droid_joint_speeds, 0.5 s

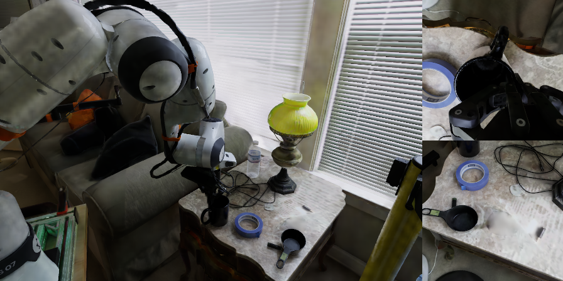R joints -4 54 24 -109 -45 153 21, 538 228 85, 0 0 -100, -50 87 0, 7. Camera 241 -444 717, 36 82 -45, 91 -41 0

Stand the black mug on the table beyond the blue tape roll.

[-0.02, 0.01, 0.02, 0.01, -0.01, -0.01, 0.00, 0.61]
